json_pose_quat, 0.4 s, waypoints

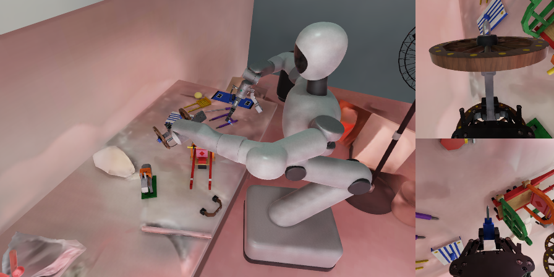R 365 -162 159, 41 33 -85, 11 91 41, 17. L 624 74 239, 41 -70 -59, -57 31 -76, 12. Camera 349 975 1016, 8 -74 -66, -99 -11 0
{"right": {"position": [0.365, -0.162, 0.159], "rotation": [0.194, 0.097, 0.957, 0.193], "gripper": 0.017}, "left": {"position": [0.624, 0.074, 0.239], "rotation": [0.041, -0.376, 0.808, -0.451], "gripper": 0.012}}

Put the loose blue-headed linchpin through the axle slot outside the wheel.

{"right": {"position": [0.399, -0.112, 0.199], "rotation": [0.297, -0.100, 0.934, 0.170], "gripper": 0.000}, "left": {"gripper": 0.000}}
